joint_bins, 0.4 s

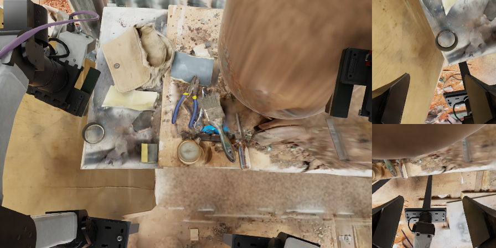R joints -12 85 110 -88 -5 -9, 268 -275 319, 46 0 -89, -2 -100 0, 87. L joints 10 86 78 -68 5 27, 277 280 174, 25 -4 -97, -31 -95 -4, 81. Camera 55 1 778, 32 2 -95, 11 -99 1

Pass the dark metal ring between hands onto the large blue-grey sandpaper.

128 128 128 128 128 128 255 126 130 96 149 129 150 235
